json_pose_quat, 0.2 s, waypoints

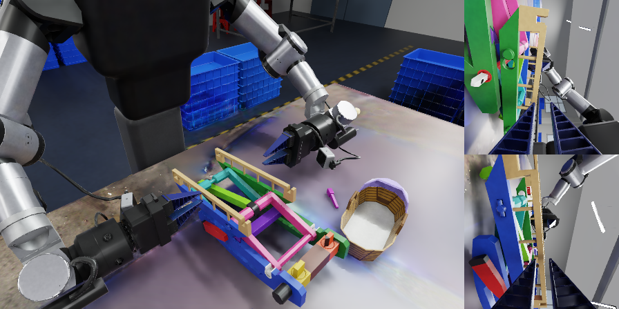R 348 -108 115, -4 100 0, -9 0 100, 21. L 358 94 126, 4 -100 0, 1 0 100, 23. Camera 720 -321 550, -61 51 -60, 64 77 0
{"right": {"position": [0.348, -0.108, 0.115], "rotation": [0.016, -0.046, 0.707, 0.706], "gripper": 0.021}, "left": {"position": [0.358, 0.094, 0.126], "rotation": [0.707, 0.707, 0.019, 0.009], "gripper": 0.023}}

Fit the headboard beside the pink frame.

{"right": {"position": [0.351, -0.131, 0.116], "rotation": [0.018, -0.044, 0.708, 0.705], "gripper": 0.022}, "left": {"position": [0.357, 0.094, 0.126], "gripper": 0.024}}
